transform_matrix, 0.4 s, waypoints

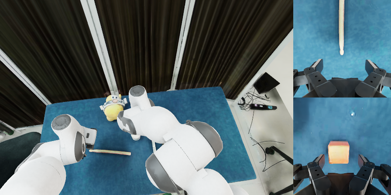R 512 5 39, -1 -3 -100, 18 -98 3, 68. L 348 293 134, 0 0 -100, -99 15 0, 85. Camera 66 -2 1110, 49 -3 -87, -7 -100 -1
right matrix: 0.983 0.182 -0.015 0.512 0.182 -0.983 -0.028 0.005 -0.019 0.025 -0.999 0.039; gripper: 0.068
left matrix: -0.146 -0.989 -0.004 0.348 -0.989 0.146 0.001 0.293 0.000 0.004 -1.000 0.134; gripper: 0.085

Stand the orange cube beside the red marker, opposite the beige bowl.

right matrix: 0.984 0.181 -0.008 0.522 0.181 -0.984 0.000 0.012 -0.008 -0.002 -1.000 0.027
